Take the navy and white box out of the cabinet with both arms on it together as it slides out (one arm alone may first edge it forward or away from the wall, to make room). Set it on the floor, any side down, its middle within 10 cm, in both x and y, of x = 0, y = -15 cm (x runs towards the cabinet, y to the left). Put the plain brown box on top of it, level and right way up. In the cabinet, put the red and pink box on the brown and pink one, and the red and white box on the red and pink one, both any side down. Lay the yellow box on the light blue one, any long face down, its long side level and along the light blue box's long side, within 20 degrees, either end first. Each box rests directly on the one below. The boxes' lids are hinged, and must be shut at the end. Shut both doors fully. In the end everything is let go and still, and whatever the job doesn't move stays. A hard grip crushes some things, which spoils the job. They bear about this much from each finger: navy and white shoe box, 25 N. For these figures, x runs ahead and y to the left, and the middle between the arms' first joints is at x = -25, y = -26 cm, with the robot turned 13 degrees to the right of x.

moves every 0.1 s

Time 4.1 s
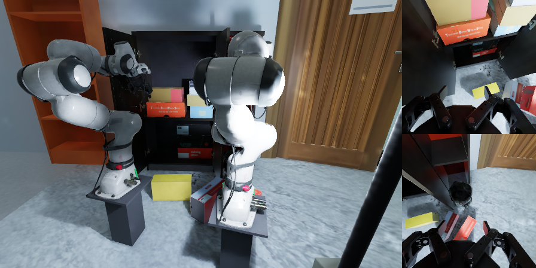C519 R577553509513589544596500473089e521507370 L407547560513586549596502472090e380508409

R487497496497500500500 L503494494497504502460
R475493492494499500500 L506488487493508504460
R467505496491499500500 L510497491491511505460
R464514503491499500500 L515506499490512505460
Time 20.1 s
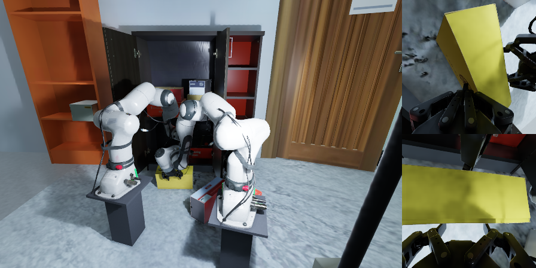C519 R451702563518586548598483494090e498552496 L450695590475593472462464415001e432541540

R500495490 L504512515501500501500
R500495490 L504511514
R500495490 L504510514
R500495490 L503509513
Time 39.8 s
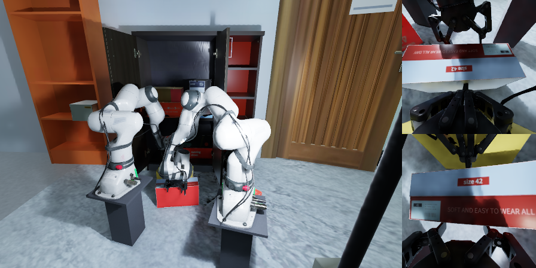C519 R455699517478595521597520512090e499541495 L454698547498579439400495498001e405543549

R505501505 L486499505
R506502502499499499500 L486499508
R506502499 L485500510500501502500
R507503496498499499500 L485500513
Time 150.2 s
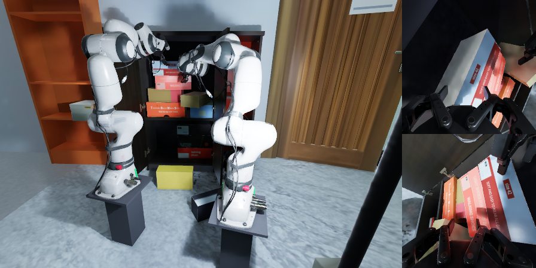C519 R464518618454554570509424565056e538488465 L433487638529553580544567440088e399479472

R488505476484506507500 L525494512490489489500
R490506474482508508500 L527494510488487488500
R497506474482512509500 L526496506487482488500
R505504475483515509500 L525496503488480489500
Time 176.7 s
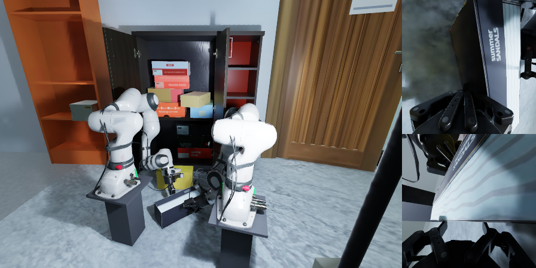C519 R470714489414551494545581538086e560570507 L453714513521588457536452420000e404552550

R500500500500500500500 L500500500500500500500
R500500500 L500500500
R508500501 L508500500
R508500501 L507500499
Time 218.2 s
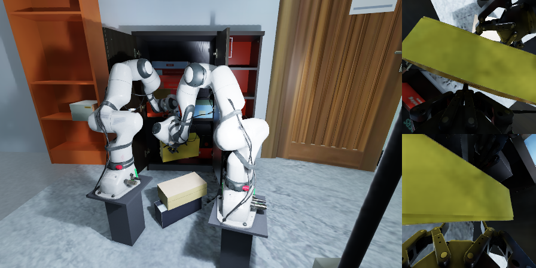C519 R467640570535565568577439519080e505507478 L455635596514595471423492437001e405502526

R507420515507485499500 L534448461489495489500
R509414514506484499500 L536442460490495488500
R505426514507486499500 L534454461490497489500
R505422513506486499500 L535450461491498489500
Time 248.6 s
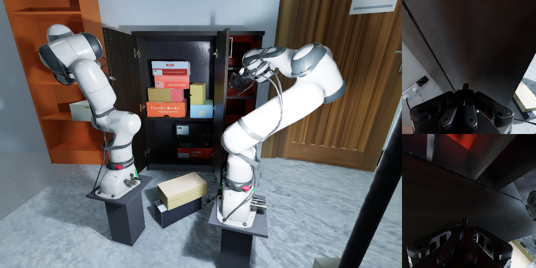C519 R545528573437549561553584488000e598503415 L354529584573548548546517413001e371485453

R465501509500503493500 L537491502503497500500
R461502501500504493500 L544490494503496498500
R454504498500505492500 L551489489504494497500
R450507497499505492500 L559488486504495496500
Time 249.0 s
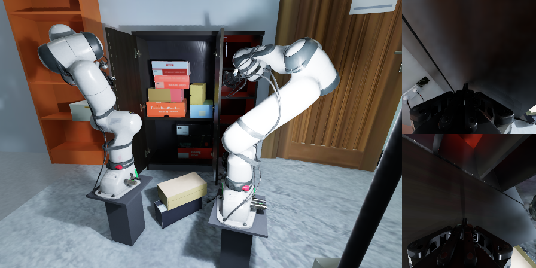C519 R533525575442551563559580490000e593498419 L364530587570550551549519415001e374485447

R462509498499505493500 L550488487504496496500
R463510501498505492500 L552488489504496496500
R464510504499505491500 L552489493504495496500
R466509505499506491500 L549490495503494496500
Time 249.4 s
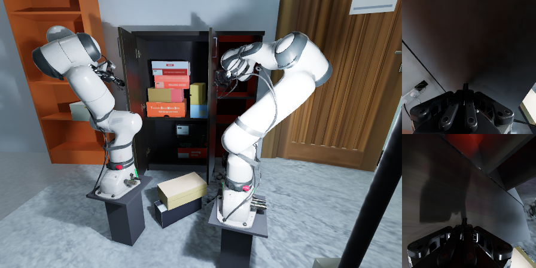C519 R520525576446554565564576490000e585492421 L376529586568548556552522418001e376488437

R462509509500506490500 L553491498503493497500
R460510513500506490500 L555491501503493497500
R461510515500506490500 L553492502503493497500e505512475
R461509520500507489500e446477520 L553492505503494497500e503510481
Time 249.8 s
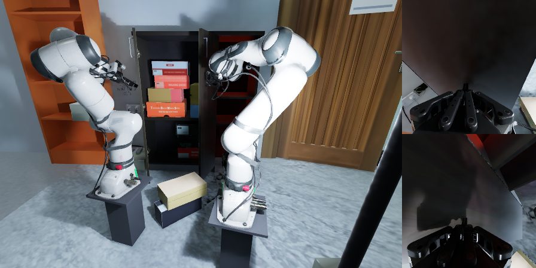C519 R510526578451556567569572490000e577487424 L388529588565546561557523421001e379490432

R462507525500507489500e442478522 L553492508503494497500
R466505528500507489500 L551492510503494497500
R467504533500507490500 L552492515502495498500
R467503537501507490500 L552492518502495498500
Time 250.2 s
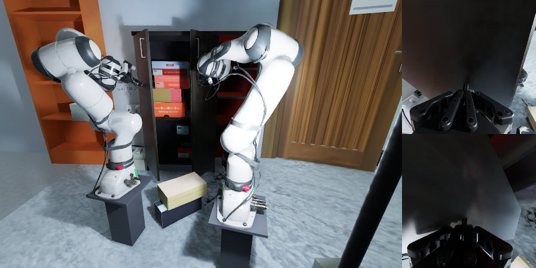C519 R496527583459560569575565488000e562482430 L402529593560544567563526427001e379490432

R469503538501507491500 L549492520502495498500
R470503541501507491500 L547494526501495498500
R471502544502507491500 L544497531500495498500
R474501544502507492500 L541498534500495499500
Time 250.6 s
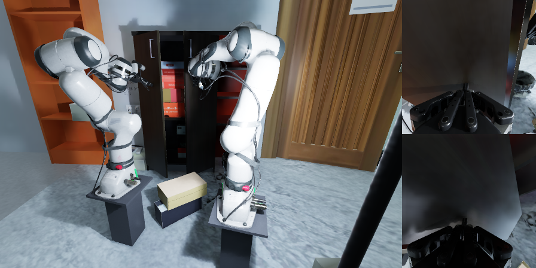C519 R487527592465562571579560486000e548480438 L413528598556542571567527431001e379488436

R476501548502508492500 L539497540500495499500
R477501550502508492500 L538495545500495499500
R479501550502507492500 L536495546500496500500
R481501552502507492500 L535495550500496500500
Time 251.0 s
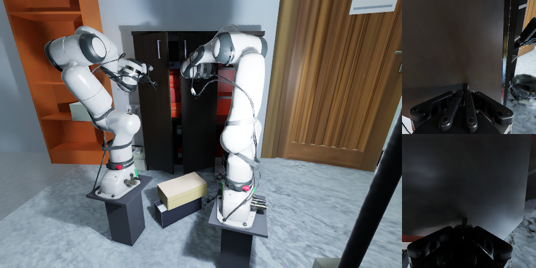C519 R479527604472562574582555485000e535482447 L421528608552542574571526435001e380484446

R484501554502507493500 L533495553501496501500
R488501548502507495500 L528495548501497501500
R490501548502507495500 L525495548501497501500
R492501546501507496500 L522494546501497500500
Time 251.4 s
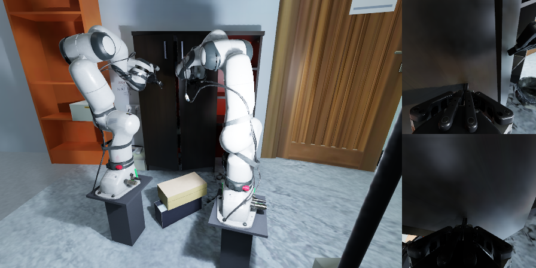C519 R475528615479561576585550483000e524486455 L427529619549543576573527437001e385481458

R495501537500506497500 L518494537
R497500535501506498500 L516494535502498500500
R498500531501505499500 L514494531502498500500
R499500528501505499500 L513493528
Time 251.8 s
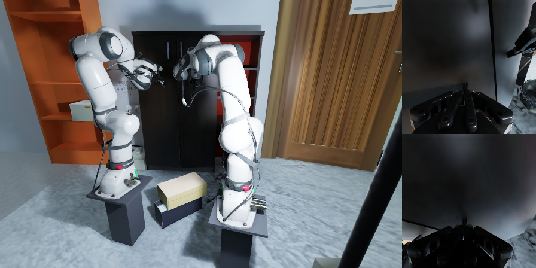C519 R474528623483561578586548481000e518490461 L429529627547543577575528439001e389479466

R499500525500505499500 L512493526
R500500522500504499500 L511493523501499500500
R500500520500504500500 L510493521
R500501519500504500500 L510494519
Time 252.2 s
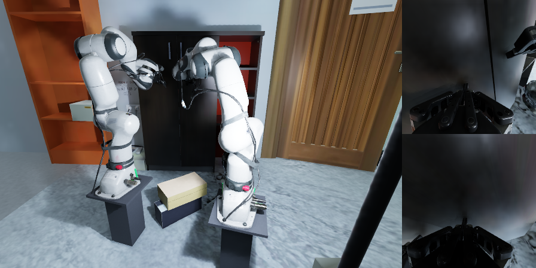C519 R473528628486560578586547480000e515493465 L430529632546543578575528440001e391479471

R501501517500504500500 L510494517501499499500
R501501514500503501500 L509494515
R501501512500503501500 L509494513
R501501511499503501500 L509494513
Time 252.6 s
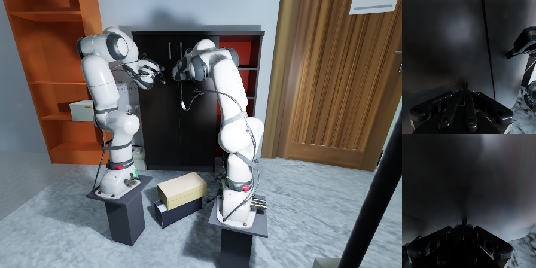C519 R473528630487560579586546480000e514495467 L431529634545544578575529440001e392479473

R501501511 L508494512
R501501510 L508494512
R501501509 L508494512
R501501508e502504508 L508494512
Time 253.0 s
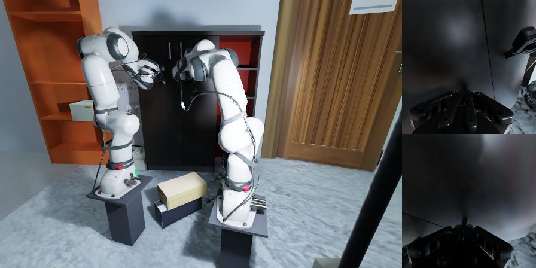C519 R473528631487560579586546479000e513495468 L431529634545544578575529440001e392479473

R502501507e502504507 L508494512
R503501507 L508494512
R500500500500500500500 L500500500500500500500
R500500500
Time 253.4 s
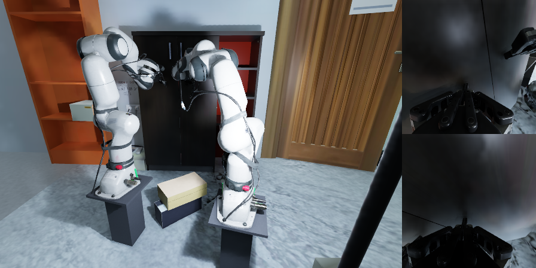C519 R472528631486561578586547480000e513495468 L431529634545544578575529440001e392479473

hold
hold
R500500485 L499500485
R499500470 L499500470
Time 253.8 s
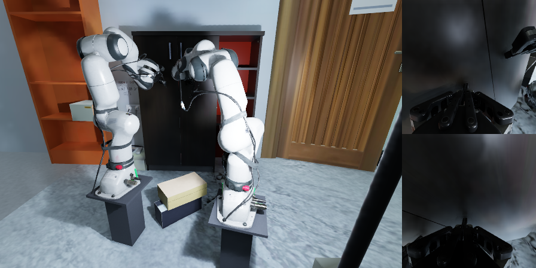C519 R472528631486560579586547480000e514495467 L430529633544544578575529441001e391479472

R500500461 L499499460
R502502449 L502496448
R505503444 L504494443
R507505444 L503494444
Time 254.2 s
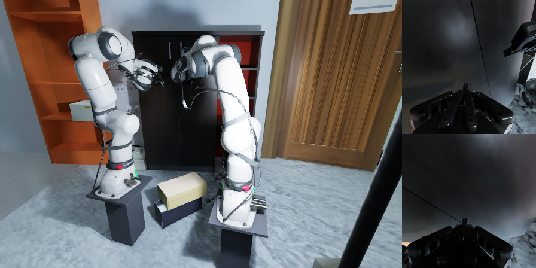C519 R470526621487559580587546480000e516490459 L429530623544544578575529441001e388480463

R507506455 L503495456
R507507460 L501496462
R506507466 L501497468
R505506469 L502498472
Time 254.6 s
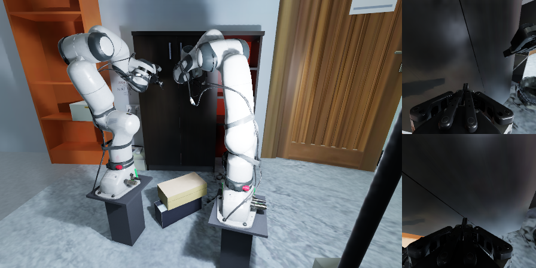C519 R470526612487560579587546480000e521486453 L429529614545543578575529441001e384481454

R504505472 L502498474
R503504475 L502497477
R504503478 L502496479
R504503480 L502496481
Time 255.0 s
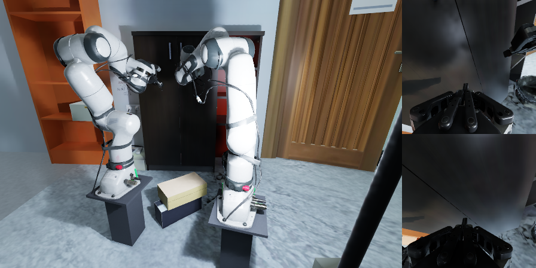C519 R470527607487560579587546480000e526484450 L429529609545544578575529440001e383483449

R504503481 L502496482
R504503481 L502496482
R504503482 L502496484
R504503485 L502496487
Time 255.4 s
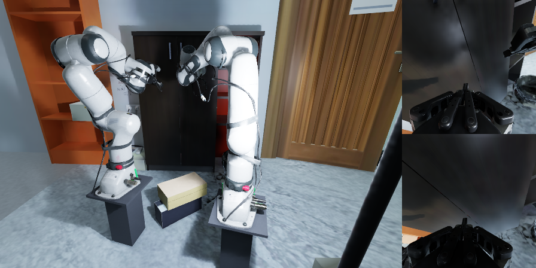C519 R470527604487560579586546480000e529483448 L429529606545543578575529441001e383484446

R504503488 L502496489
R504502490 L502496492
R504502491 L503496493
R504502491 L503496493
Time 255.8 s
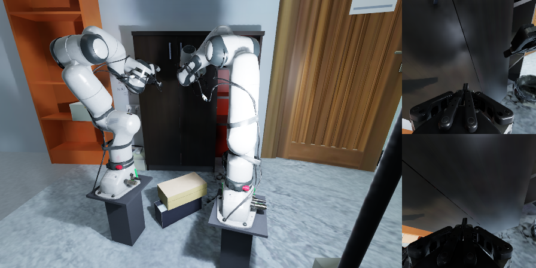C519 R470527603486560579586547480000e530482448 L429529605545544578575529441001e383484445

R504502492 L503497493
R504501493 L502498494
R503501496 L501499496
R501500498
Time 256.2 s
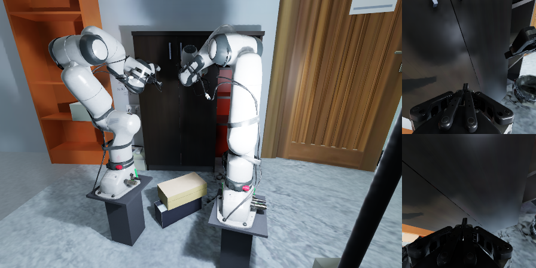C519 R471528601486561578586547479000e533482447 L429528604545543578575529441001e383485443

hold
R499500502
R499500502 L501500502
R499500502 L500500502
R499500503 L500500502
R499500503 L500500502
R500500503 L500500502
R500500503 L500500502
R500500503 L500500502
R500500503 L500500502
R500500503 L500500502
R500500503 L500500502
R500499503 L500500502
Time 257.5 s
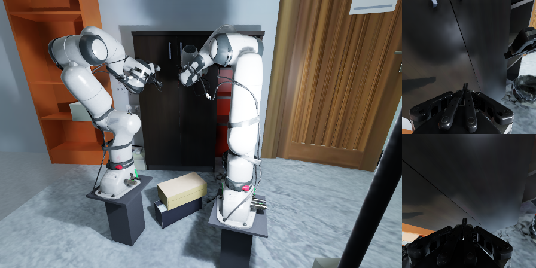C519 R471528600486561578586547479000e533482447 L429528603545543578575529440001e383485442

R500499503 L500500502
R500498503 L500500502
R500498502 L500500502
R500498502 L500500502
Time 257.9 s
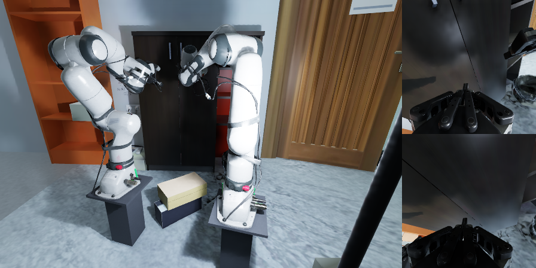C519 R471528601486561578586546480000e533482447 L429528603545543578575529440001e383485442

R501499502 L500500502
L500500502
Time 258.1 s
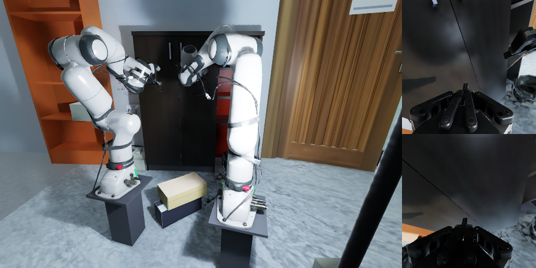C519 R471528601486560578586546480000e533482447 L429529603545544578575529440001e383485442

done
